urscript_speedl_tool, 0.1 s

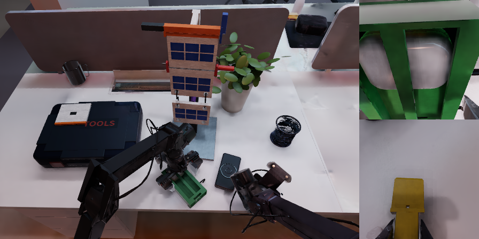R 271 775 311, 50 66 56, 68 11 -73, 20. L -11 783 332, 16 96 -21, 77 1 64, 87. Camera 815, -3 79 61, 100 3 0

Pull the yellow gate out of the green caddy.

speedl(in_tool([-0.003, 0.012, 0.025, -0.09, 0.03, -0.19]), a=5) # right
rq_move(255) # right
speedl(in_tool([0.000, 0.000, 0.000, 0.00, 0.00, 0.00]), a=5) # left
rq_move(0) # left
